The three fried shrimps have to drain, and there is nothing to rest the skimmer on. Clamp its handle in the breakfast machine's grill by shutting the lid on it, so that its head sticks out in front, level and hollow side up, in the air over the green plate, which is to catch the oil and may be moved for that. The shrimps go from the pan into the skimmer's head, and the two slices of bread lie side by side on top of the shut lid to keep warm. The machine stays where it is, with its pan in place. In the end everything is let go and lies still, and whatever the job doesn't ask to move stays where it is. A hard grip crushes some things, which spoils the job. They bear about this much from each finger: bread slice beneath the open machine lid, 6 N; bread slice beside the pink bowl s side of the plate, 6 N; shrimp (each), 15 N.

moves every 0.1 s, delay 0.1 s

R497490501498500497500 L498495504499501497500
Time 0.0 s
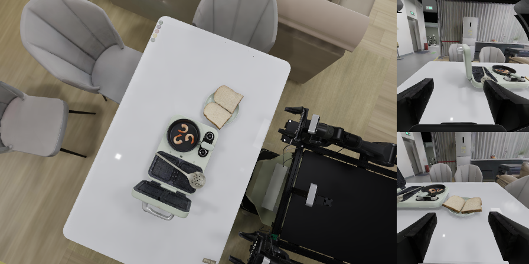C583 R592739293407514533534503594083 L535733163409502541541499591084

R494479503496501494500 L497490507498503494500
R487467506494501491491 L493485513496504491494
R481458508493502490491 L490479518496506490494
R477457510493502489495 L488478521495506489500
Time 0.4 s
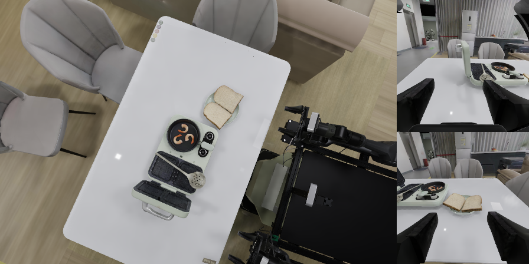C583 R589734293408523532534504594077 L533731165410510543543499590080

R483469508495502493500 L491483516497505492500
R480474510495502493494 L489486518497505492500
R475476513494503492494 L486487522496505490500
R469471515493503490500 L483484527496506489500
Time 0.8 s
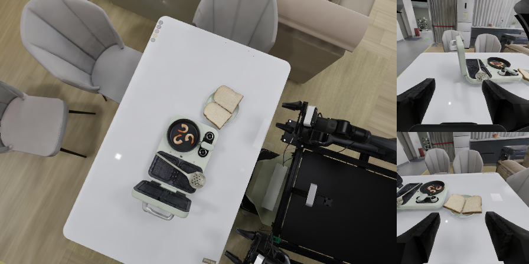C583 R584726296411534532536506593072 L531727169413520546547500588078

R477476511495503494500 L487487521497504492500
R475480512495503494495 L486490523497504492492
R470483514495503493495 L483493527496504490492
R464482517495503491500 L480492533495505489495
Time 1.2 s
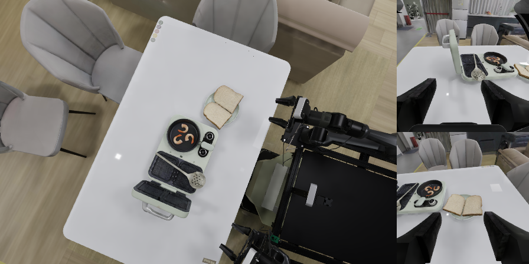C583 R576720300417545532540509591067 L526724176419532549551499586075

R474484513497502494500 L485492525497504493500
R474488513498503494495 L486495526497504494500
R471490515497503493495 L484498529496504493500
R465489519496504493500 L481499535495505491500
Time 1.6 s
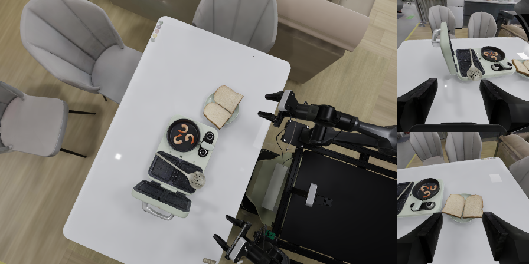C583 R563718305424557530544511589062 L519724186426545550556499583070

R475489513498502495500 L486497526496503494500
R476493513498502495495 L487499526496503495492
R474495515498503495495 L487501529497503494492
R469496519497504494500 L484502533496504493500
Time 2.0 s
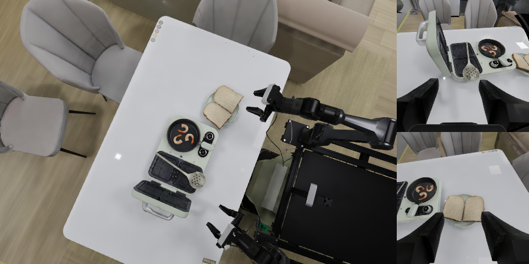C583 R552720309430566529546511588057 L513727195433556549559499581065

R479493515498504496500 L489499524497503495500
R481495515499504496495 L490500524497503496500
R479497516499504496495 L490502528497502495500
R474500519498504495500 L487505533496502494500
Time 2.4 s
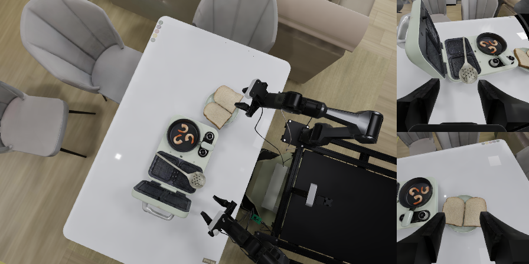C583 R542724314437573527550511586053 L508732204439564548561500579063

R483495514499503497500 L492500523498502496500
R485496514499503497500 L491500522498502497493
R483498515499504496500 L490501524497502497493
R479501517499504495500 L488504530497502496500
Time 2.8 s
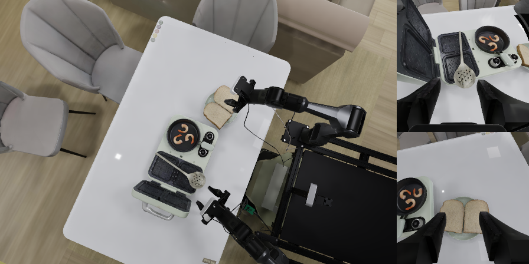C583 R533730318443578526553510584051 L504737212444570545562500578060

R488495513500504497500 L493499521498501497500
R490496513500504497493 L492498520498500497495
R488496514500504497493 L489498522498499497495
R484500517500504496500 L486501527498499496500
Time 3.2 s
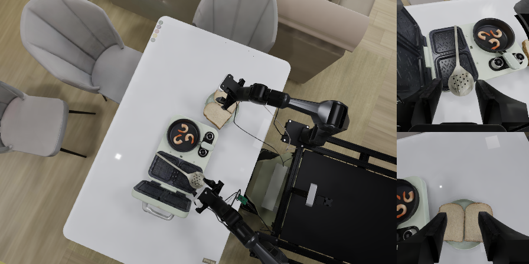C583 R524740322452584524557509582047 L499745221450576541564500577053

R493493513501503498500 L491495518
R494493513501503498500 L486492515499498498493
R492494514501504499500 L480490515499496498493
R489496515501504498500 L474489517499495498500
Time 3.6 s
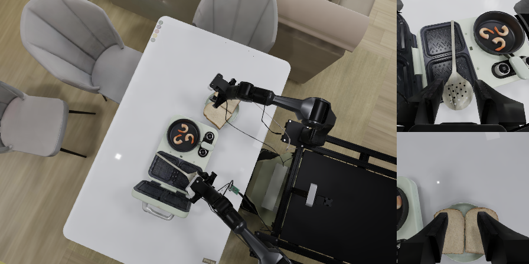C583 R517750326458588522559508580045 L493752228454581537563501577047

R489499515501504498495 L471491513499494497493
R491497514502503499495 L469489509499493497493
R492492514502502501500 L470485505500493498500
R496482512503502502500 L479479503501494499500
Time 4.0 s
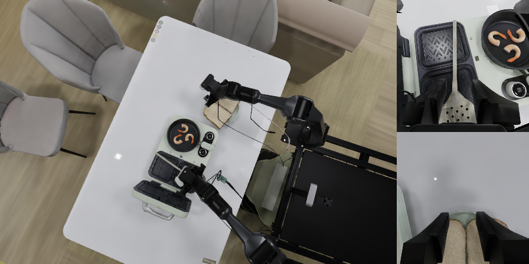C583 R512763329464591521562506578041 L482760234456585530559502580039

R495476511503502503500 L491472500502496500500
R494472510504501504500 L500466499503497501500
R495470510504501505500 L503462498504498502500
R496469509504501505500 L504461498504498502500
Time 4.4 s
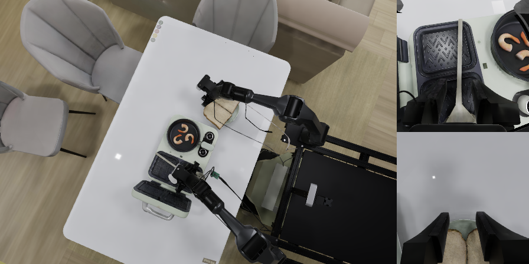C583 R509770331466592521562506578040 L477763235458587527557503582039

R496465509504501505500 L504462498504498502500
R496462509505501506500 L504462497504498503500
R497460509505501506500 L503464498504499503500
R497460509505501506500 L502469499504499503500
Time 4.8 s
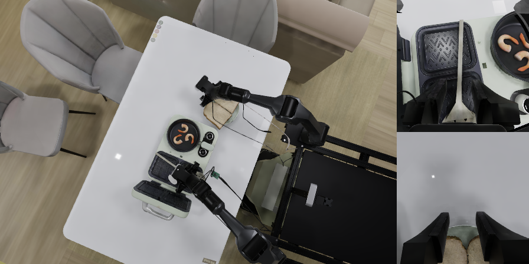C583 R508774331467592520563505578040 L478762235458587526556502583039

R496460509504501506500 L502479500503500502500
R497459509504501506500 L501490500
R498456508504501505500 L500496500
R499453507504501506500
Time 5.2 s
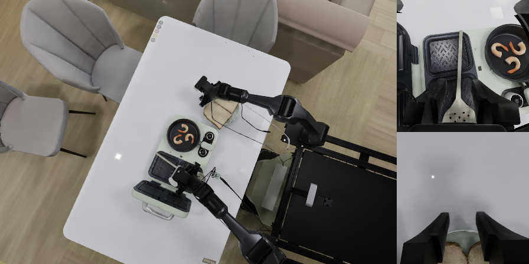C583 R506777332467592521563505578040 L478754235456585529555500583039

R500452506504500506500
R502452506504500505500
R502452506504501505500
R502456505504501505500
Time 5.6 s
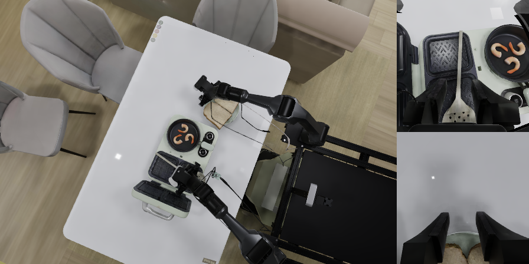C583 R506777333466592521563505578040 L478754235456585529555500583039

R501462504503500504500
R500474502502500503500
R500487501
R500496500
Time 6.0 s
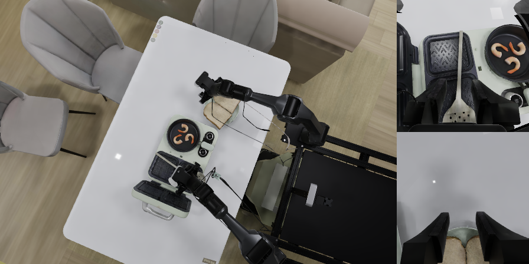C583 R506766334463590524563506577040 L478754235456585529555500583039

hold
hold
R501512499499500496500 L495513504500500500494
R502525499497501493500 L491525507500500500494
R503536498496501490500 L487534509500500501492
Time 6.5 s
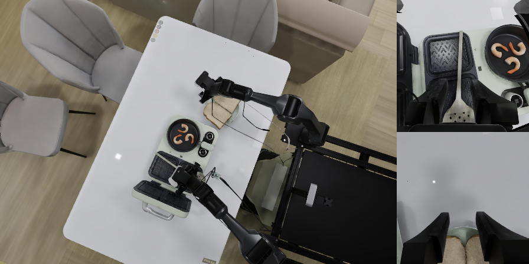C583 R506765334463590524563506577040 L478754235456585529555500583036

R504544497495501487500 L485539510500500501495
R509538493496501489500 L487531509500500501495
R513529488496501491500 L489522507
R520518481497500494500 L491511505
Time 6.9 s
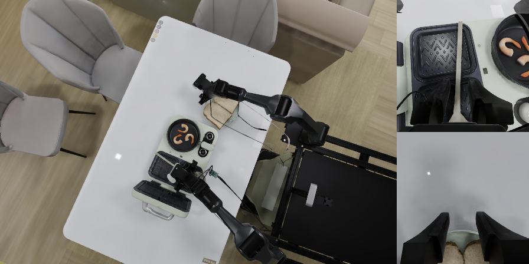C583 R508777334474594520565501576040 L475766237457585529556500583027

R525512476497500496500 L493503503
R529506471498499497500 L495501502501500501474
R531506469498499497500 L496501502500500501474
R524506476498499497500 L496501502500500501488
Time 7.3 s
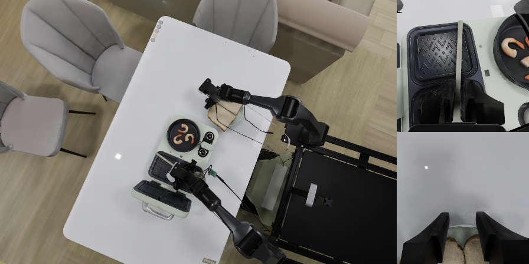C583 R516779328478596518565500576040 L474767238457585529556500583010

R525508475497500497500 L496501502500500501493
R529509473497500496500 L498502501500500501494
R525510477497500496500 L498502501500500501494
R527511475497500496500 L499502500
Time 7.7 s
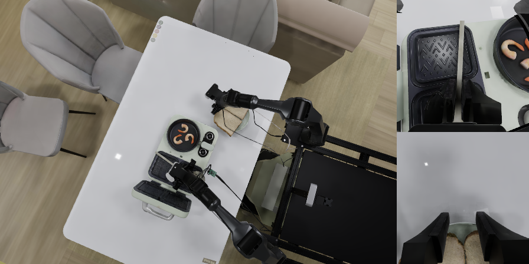C583 R524778321480597517565501576040 L473767238456585530556500583008

R530512472497500495500 L500502500
R526513476497500496500
R528514475497500495500 L504490501502499498494
R531514473497500495500 L509479502504498495494
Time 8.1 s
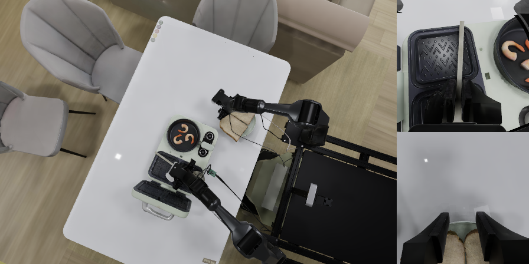C583 R531777315481597515565501576040 L473767238455584530555500583008

R532514473497500495500 L517478505509495490494
R530515475498500495500 L524477508514493486494
R520515483498500495500 L527475510517492484494
R513514490498500496500 L529477510518491483494
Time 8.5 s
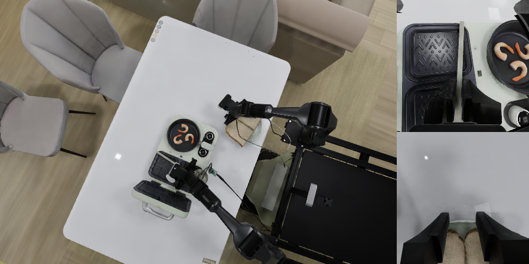C583 R539777307482597514565501576040 L477764240461586534550488586008

R502504500499500496500 L530478510518491483494
R494495506499500496500 L530478510519491482494
R494482505498500496500 L527476511518491483494
R498475502497501495500 L523475511517492485494
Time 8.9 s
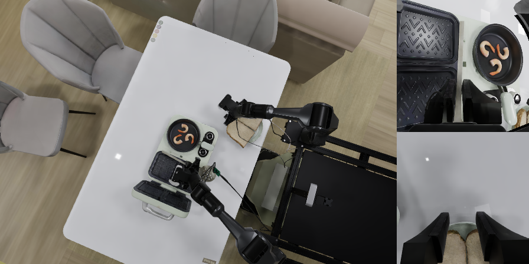C583 R538774307480597514565502576040 L484761243471585544539469586008

R504478497496501494500 L520477510515493487494
R502480484491503498500 L520477509515493487494
R498483473487504502500 L521475510516492486494
R498489471486504503500 L518476509515493487494
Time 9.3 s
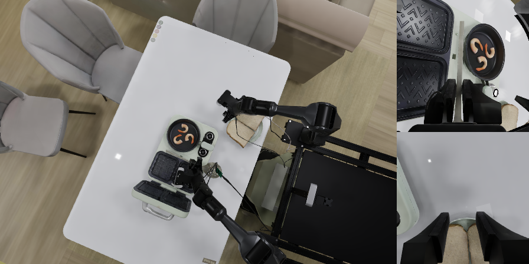C583 R535762308478597512566506575040 L491756245478581554526451583008

R495491466484505504500 L518473510516492486494
R493493460481505506500 L519471511517492484494
R494498466484504504500 L516475509515493487494
R493497464483505505506 L517473509516493486494
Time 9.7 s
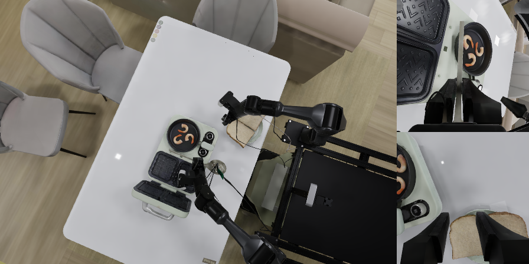C583 R533754299470595500569522569040 L495751248483576563512439578008

R491495462482506506506 L519471510517492485494
R493499468484505504500 L516474509514494487494
R491494465482506505500 L516471509516493486494
R490490462480507507500 L517468509518492483494
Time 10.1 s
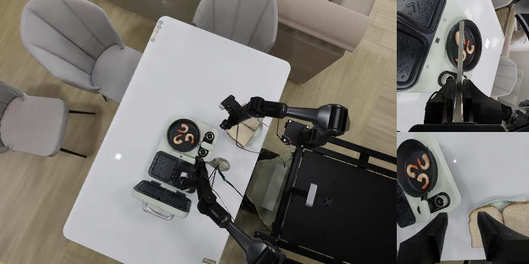C583 R531749291461592488570537561046 L498746250485570570500429571008

R488484457477508508500 L519464509520491481494
R487480456475509509500 L518461509521491480494
R488478457474509509506 L517460508522491479494
R489476459474509508506 L517459507522491479494
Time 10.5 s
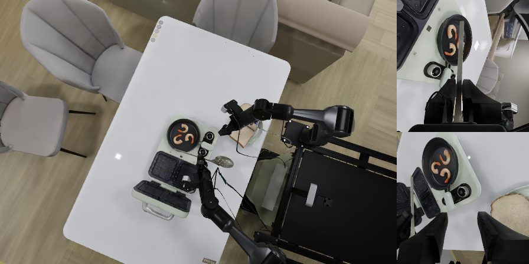C583 R528740280450583475569556547047 L501739251486560579482420558008

R489474462473509508506 L516459505523491479494
R489473464473509507500 L515458505523491479494
R490472466472509507500 L513458503523492479494
R491471468472509506500 L512457502523493479494
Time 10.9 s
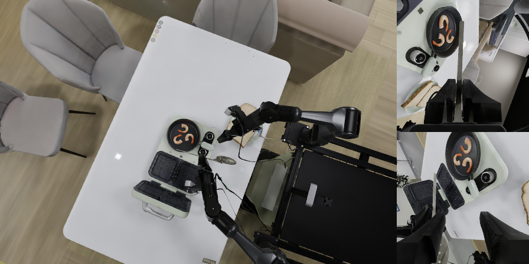C583 R526730271439571464565570529054 L503731252484549586464416541008

R492472472473509505500 L512466503518496483494
R492476476475508504500 L512475504513500488494
R493482480478506502500 L512483505509503492494
R493492485483504500500 L513486505508504493494
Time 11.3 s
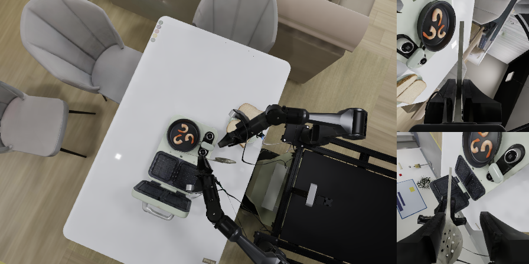C583 R525718264429555455559581506054 L503724252480539590451417525008

R494496487485503499506 L513486505508504494494
R494497489486503499506 L513486505508504494494
R494497489486503499500 L512487505507504495494
R494498489487502499500 L511490504505505497494
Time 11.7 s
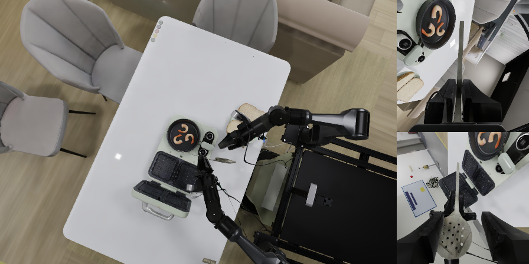C583 R525712261425547453555583494059 L503722252480537591447418522008

R494499490488502498500 L509494503503504498494
R494500490488502498500 L506497502501503499494
R494501490488502498500 L503498501
R494501490488501498500
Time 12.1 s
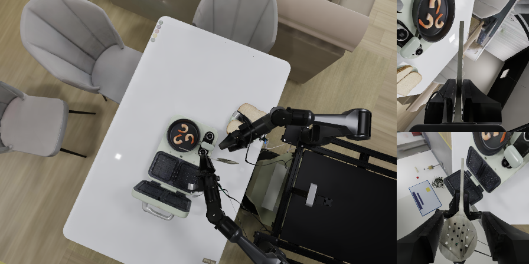C583 R525708260423542452553584488059 L505721253484534593446418521008

R494504491489501498500
R494507492491500497500
R494509493493500497500
R494509494494499497500
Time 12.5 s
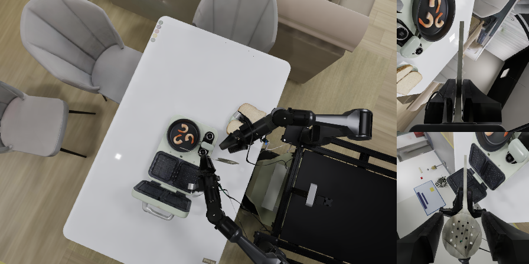C583 R525706260422539451552584484059 L506720253485534593446418521008

R494510494493499497500
R494510494493499497500
R494510494494499497500
R496509496496499497500
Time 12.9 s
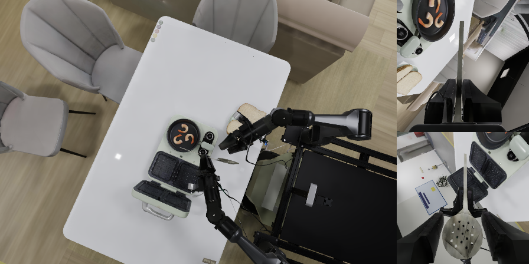C583 R524706259422538451552583482059 L506720253485534593446418521008

R498505497
R500502498
R501500498
R501499498
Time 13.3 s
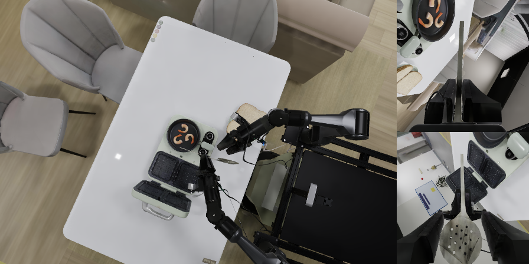C583 R523709259423538450554581479059 L506720253485534593446418521008

hold
R498501497500500500496
R495502496
R486506493500499500484
R481507492499499501486
R481505494499500502492
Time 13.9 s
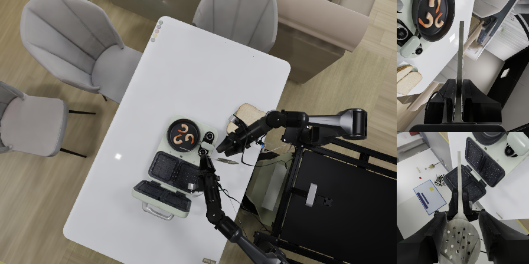C583 R522711257424539448556580479050 L506720253485534593446418521008

R483502495500501503488
R485500496500502503488
R487498496500501503494
R489498497
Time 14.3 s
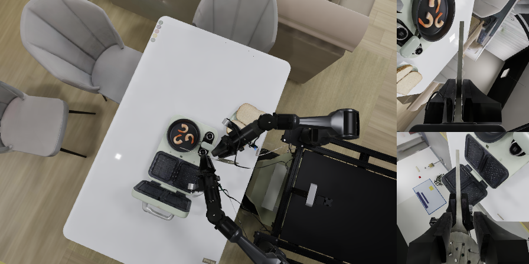C583 R516715253425538447556580479032 L506720253485534593446418521008

R491496499
R492495499501501502495
R493495498501501502495
R492495497
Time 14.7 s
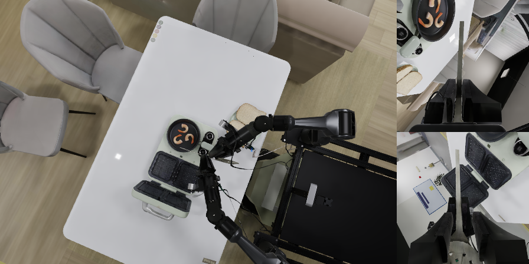C583 R513716252425538446556580478028 L506720253485534593446418521008

R493495497
R496494499
R498492501
R499492502500501502473
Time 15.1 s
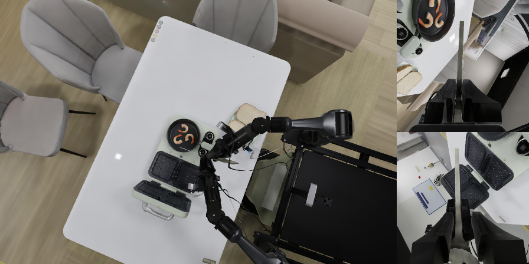C583 R511717251425538446556580479027 L506720253485534593446418521008

R499491502500501502473
R501494501501501502487
R501496501501500501492
R501496501501500501492
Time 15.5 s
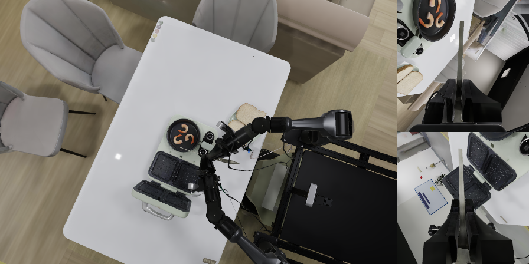C583 R511716251424537447555581478009 L506721253485535593447418522008

R502496500500500501492
R501497501
R501497500
R501497500
R501498500
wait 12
L499501500500499500524
L499501500500499500524
L499501499500500500517
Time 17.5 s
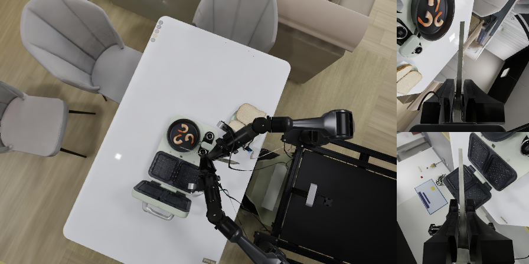C583 R511715252423537447554581478009 L506720253485534593447418521013

L502502500
L503502501
L503502501
L503502501
L503502501
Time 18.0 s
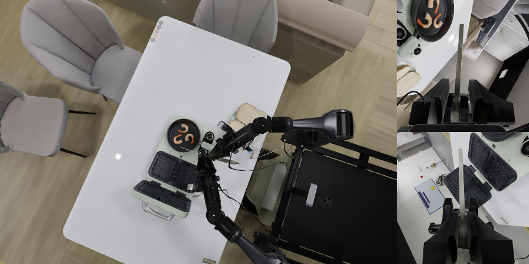C583 R511715252423537448554582479009 L505720253483533593446418520030

L503502501
L503500495
L504497489
R500506495508498499492 L504492477
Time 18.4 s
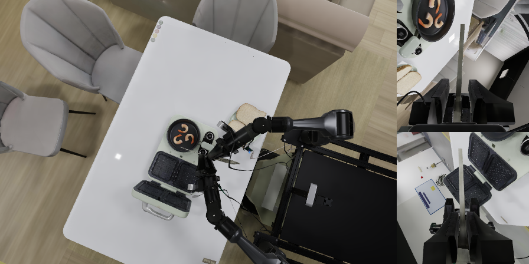C583 R511715252423537447554581478009 L505720252484534593445419520030

R500512490515497499492 L502487465500500502500
R500511491514497499492 L502489471
R499512492515497500492 L499491470499498501500
R497513492517497500492 L495493466499497500500
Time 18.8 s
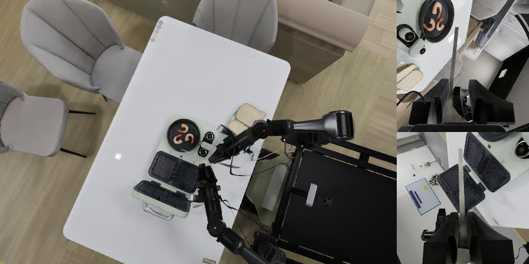C583 R513718248427544448556582489009 L506716243483533593446418520030

R496512494517498500492 L495494467499497499500
R495513494518498501492 L493495463499495499500
R495513495518498501492 L494496461499495499500
R493511496517498502492 L495497464499495499500
